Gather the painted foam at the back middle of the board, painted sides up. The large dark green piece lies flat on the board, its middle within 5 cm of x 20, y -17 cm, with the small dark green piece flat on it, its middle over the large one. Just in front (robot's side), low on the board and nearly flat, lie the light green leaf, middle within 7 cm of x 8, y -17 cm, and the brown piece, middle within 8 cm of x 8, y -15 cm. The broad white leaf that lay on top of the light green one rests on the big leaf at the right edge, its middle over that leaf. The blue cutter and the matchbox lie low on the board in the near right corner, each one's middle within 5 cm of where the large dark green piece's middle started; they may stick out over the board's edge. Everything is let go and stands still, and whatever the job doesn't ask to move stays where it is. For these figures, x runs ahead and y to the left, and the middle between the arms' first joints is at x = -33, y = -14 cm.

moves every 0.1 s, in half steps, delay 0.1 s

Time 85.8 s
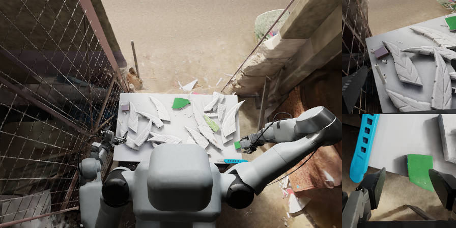C572 R601833306479598495476500597059e619671294 L425795331527558576595498467100e420750184

R500502520502494500500
R499502514500494500500
R499504514
R499502514500494500500
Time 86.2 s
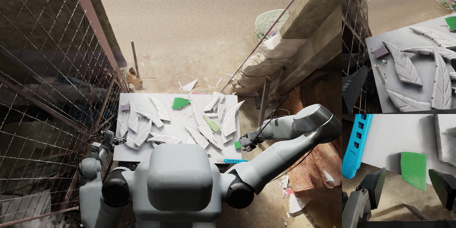C572 R601834309480598494472500596059e618671296 L425795331527558576595498467100e420750184

R501502512
R501502510
R499502506
R498500504
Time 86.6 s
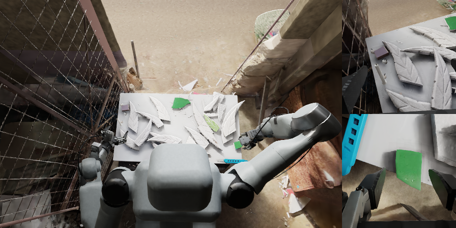C572 R602834311480598493470500595059e617672297 L425795331527558576595498467100e420750184

hold
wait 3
R498504500
R498510500
R500512502
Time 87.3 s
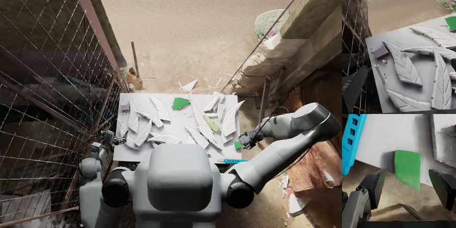C572 R601835311480598493470501595059e617673298 L425795331527558576595498467100e420750184

R502514502
R502508502
R502508500
R502510502
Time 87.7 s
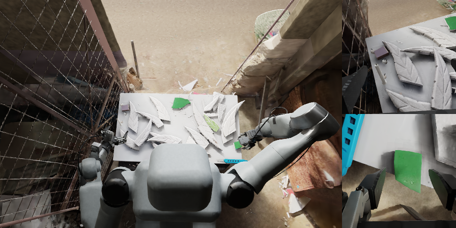C572 R601836311480598493470501595059e617675299 L425795331527558576595498467100e420750184

R502514502502502500500
R502514502
R502514500
R500514502500502500500
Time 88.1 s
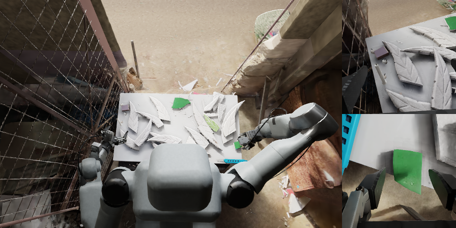C572 R601839311480598494471500596059e618677299 L425795331527558576595498467100e420750184

R502514500
R502514500
R502508500
R500508502
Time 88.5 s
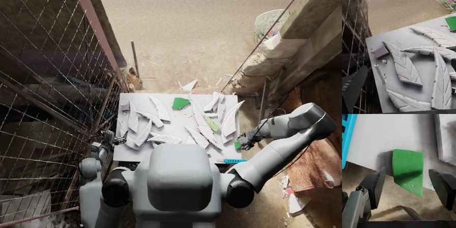C572 R601841311479598493471500596059e618679300 L425795331527558576595498467100e420750184

R500510502
R502510500
R502510500
R502512502
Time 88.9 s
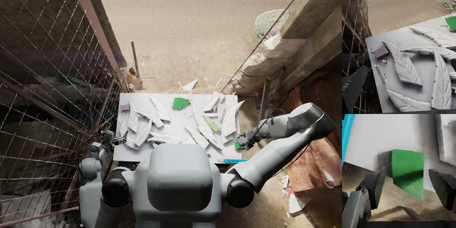C572 R601843311479598494471500596059e618680301 L425795331527558576595498467100e420750184

R502510502
R502510500
R502510500
R502508500
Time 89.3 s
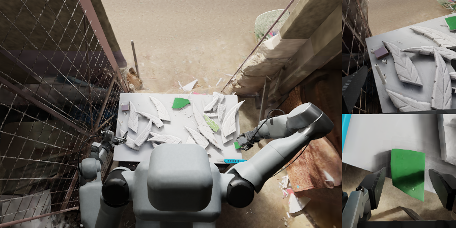C572 R601845311479598494471500596059e618682301 L425795331527558576595498467100e420750184

R502504502
hold
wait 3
R500502500500500498494
R500502500500500498494
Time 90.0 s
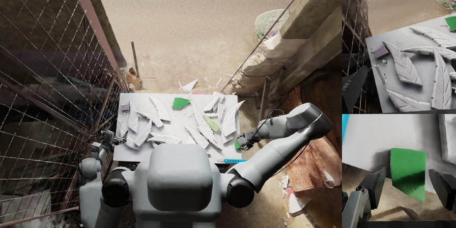C572 R602845312480598494472500596058e619683301 L425795331527558576595498467100e420750184

R498500498500500500488
R498498498500500502488
R498498498500500500488
R500500498500500500488
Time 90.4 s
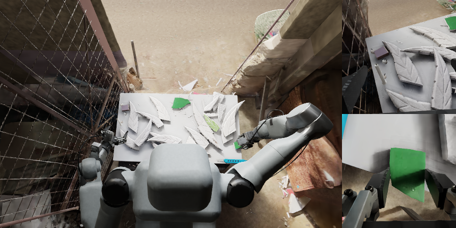C572 R602845312480598494471500596045e619683301 L425795331527558576595498467100e420750184

R500500498500500500488
R500500498498500500488
R500500498498500500494
R500498498500500500494
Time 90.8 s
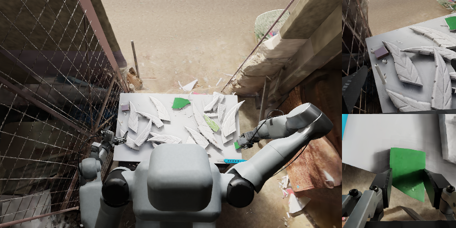C572 R602846312480598494472500596040e619683301 L425795331527558576595498467100e420750184

R498498500500500500494
R500498498500500500504
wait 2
R500468498
R500438498
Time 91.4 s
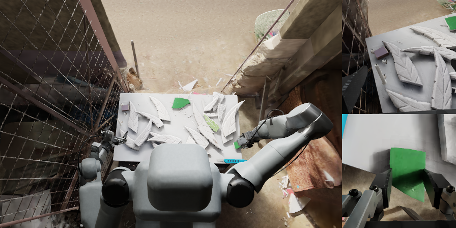C572 R602844312480598494472500596040e618681301 L425795331527558576595498467100e420750184

R472426523500504500500
R446428541500508500500
R436456550500506502500
R436482548500506502500
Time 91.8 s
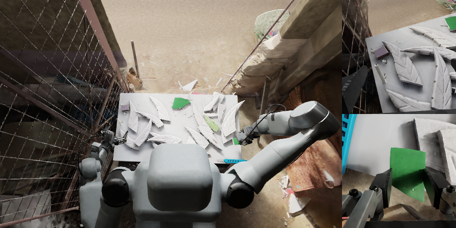C572 R596832317480598494476501597040e615671299 L425795331527558576595498467100e420750184

R440498546500506500500
R456498528
R458498528500502500500
R451500535498506500500
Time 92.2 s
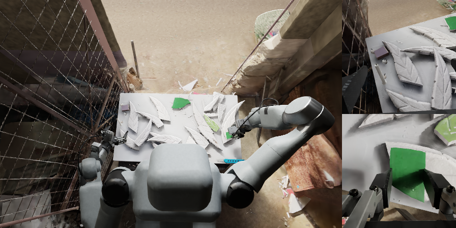C572 R586830325480598496480500598040e611671303 L425795331527558576595498467100e420750184

R436498548500506502500
R459498532
R461498530500504500500e472502527
R451500539500506500500e465504531
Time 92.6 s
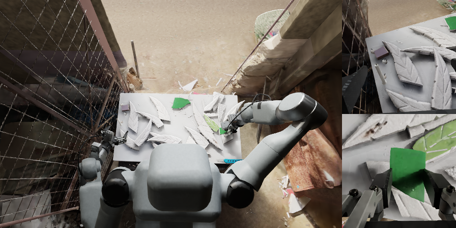C572 R576830332479598496484500599040e607672308 L425795331527558576595498467100e420750184

R438498550500504500500
R461500530
R461500532500504500500
R451500537500508500500
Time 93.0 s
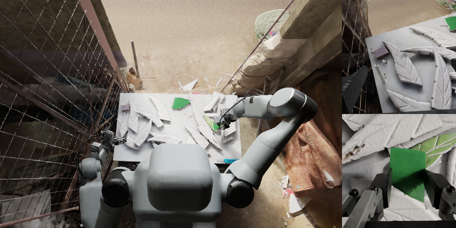C572 R567830339479598497488500599040e601672313 L425795331527558576595498467100e420750184

R436498548500506500500
R459498532
R459500534500502502500
R451502539500506500500
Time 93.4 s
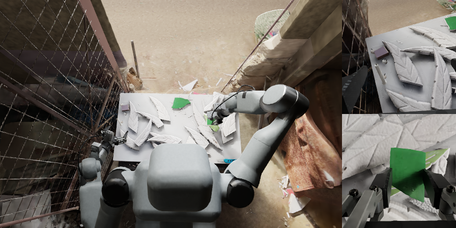C572 R558830347479598498492501600040e596674318 L425795331527558576595498467100e420750184

R438500548502506500500
R457498532
R459500530500504500500
R451502537498508500500
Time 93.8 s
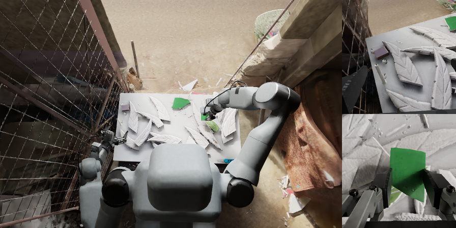C572 R549830354479598499496500600040e591676321 L425795331527558576595498467100e420750184

R436500548500506502500
R459502534
R459502532500504500500
R451502539500508500500
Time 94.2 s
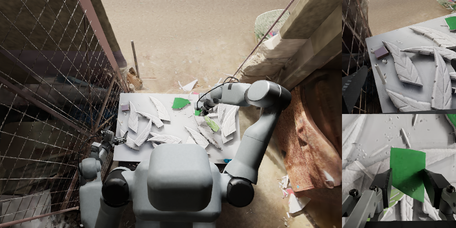C572 R540830361479598500500500600040e586679325 L425795331527558576595498467100e420750184

R434500548500506502500
R457500532
R459500534500504500500
R452502541500508500500e483530514
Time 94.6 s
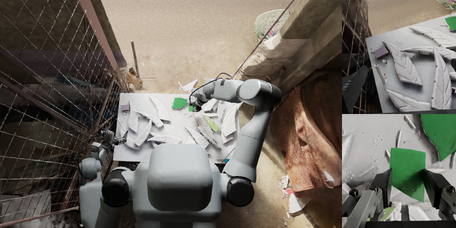C572 R530830369479598500504501600040e580683328 L425795331527558576595498467100e420750184

R434500546502506502500e479536516
R455500530
R455504530500506500500
R449508539498510500500
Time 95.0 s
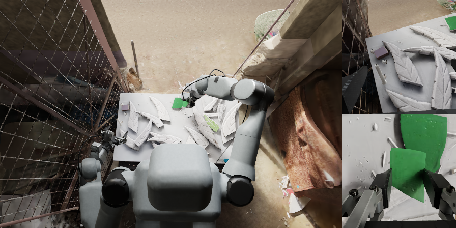C572 R521831376479598502509500600040e576688331 L425795331527558576595498467100e420750184

R440508544500508502500e477546514
R461506534e495540509
R475520516
R487530509
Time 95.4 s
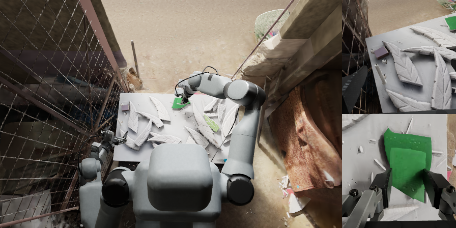C572 R513833383479598503513500599040e572695333 L425795331527558576595498467100e420750184

R490534503
R492526503e504536502
R494522503e510534499
R490516501
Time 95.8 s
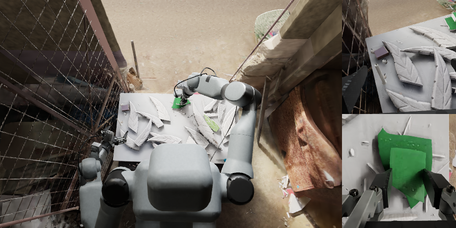C572 R512838384480598503513500599040e571701334 L425795331527558576595498467100e420750184

R492514501
R494512503
R494512501
R494512501e504520500
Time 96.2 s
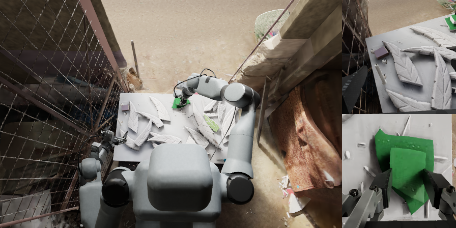C572 R511841384479598503514500599040e571704334 L425795331527558576595498467100e420750184

R494510499e506522499
R494506499
hold
hold
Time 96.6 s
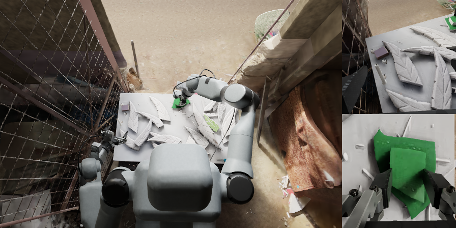C572 R511843385479598503513500599040e572707334 L425795331527558576595498467100e420750184

hold
hold
R498500498500500500514
R498500500500500500510
R498500500500500500507
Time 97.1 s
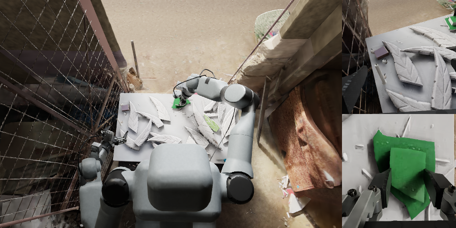C572 R511843385479598503513500599045e572707334 L425795331527558576595498467100e420750184

hold
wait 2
R500470498
R502440496
R523438484502508500500
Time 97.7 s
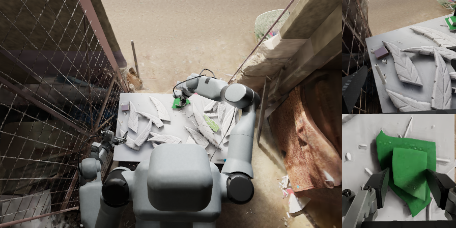C572 R511840384480598502513500599049e573705333 L425795331527558576595498467100e420750184

R543456466504514498500
R542476458502512498500
R538486454504512500500
R546494452506516499500
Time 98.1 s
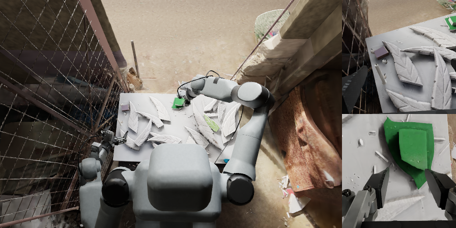C572 R518832380481598508522497598049e583696330 L425795331527558576595498467100e420750184

R555500443504516498500e540462476
R530500459500508498500e505460491
R539500464502508498500
R549498461506514497500
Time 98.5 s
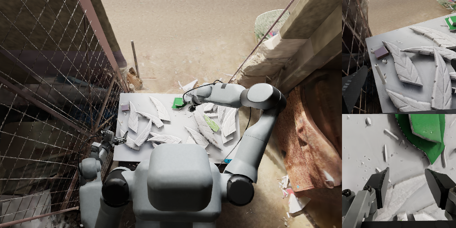C572 R526831372483598512531493595049e590691326 L425795331527558576595498467100e420750184

R563502444504518498500e538472474
R534502459500510498500e507470489
R539500462502510498500
R549498461506516497500
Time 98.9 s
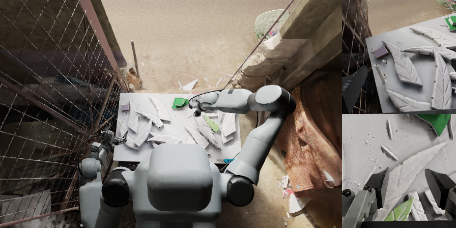C572 R535831364486598517540490591049e596687322 L425795331527558576595498467100e420750184

R561502444504518498500e536480473
R534502461502510498500e509478487
R539500462502512498500
R550500459506518497500
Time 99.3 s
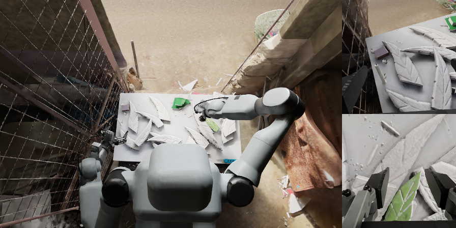C572 R544831357490597521549486586049e602684318 L425795331527558576595498467100e420750184

R561502444504522498500
R555504443504518498500e533494471
R553506447504516498500e531494471
R551506447502514498500
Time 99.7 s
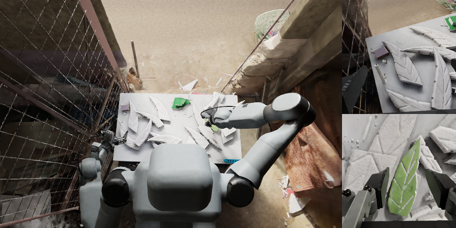C572 R555832349495596527559481578049e609684312 L425795331527558576595498467100e420750184

R535504465500510500500
R528504473502508500500
R528504479504508500500
R527506471502508498500
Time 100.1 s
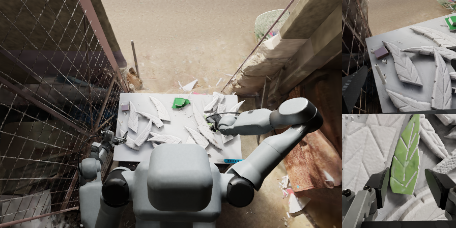C572 R563833342498596529565479574049e614684307 L425795331527558576595498467100e420750184

R522504478502506498500
R516504480500506500500
R515504485
R513502489502504500500
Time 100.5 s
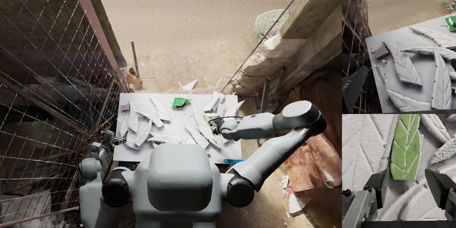C572 R567834338500596529567478571049e617685305 L425795331527558576595498467100e420750184

R511500491
R511502489500504500500
R511502491
R511502491500504500500
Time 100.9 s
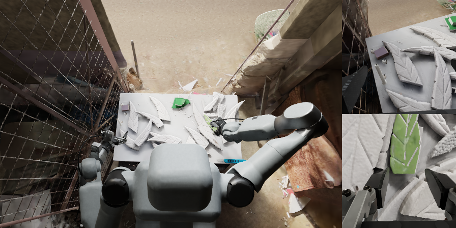C572 R569834337501595530568477569049e618685303 L425795331527558576595498467100e420750184

R507500493
R502500498
hold
hold
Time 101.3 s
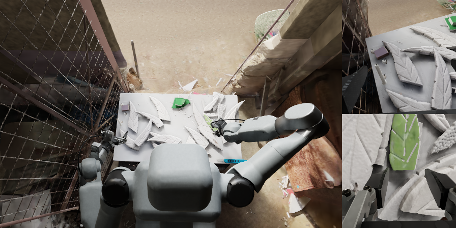C572 R570834336501595530569477569049e619686303 L425795331527558576595498467100e420750184

R502504498502502500500
R500510498504502498500
R497512494
R496510496
R498510498502500498500
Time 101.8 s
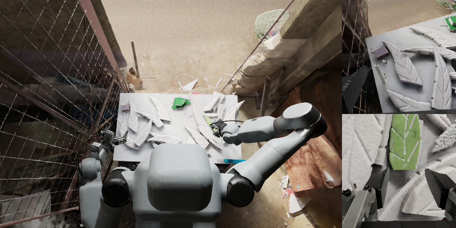C572 R570836336503595532569476568049e618688304 L425795331527558576595498467100e420750184

R498510502504500496500
R496512498
R496510498502500498500
R500510502
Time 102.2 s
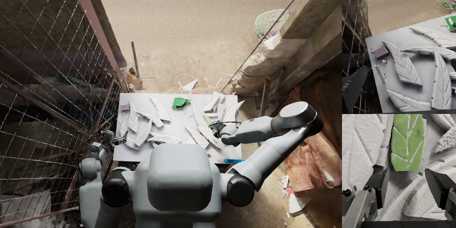C572 R570838336505594533569473567049e617690306 L425795331527558576595498467100e420750184

R498510500
R500510504
R500508504
R501510506
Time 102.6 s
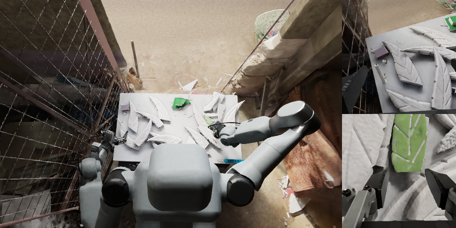C572 R570840336505594533569472567049e616692307 L425795331527558576595498467100e420750184

R498510504
R498508504
R498508504
R501510506
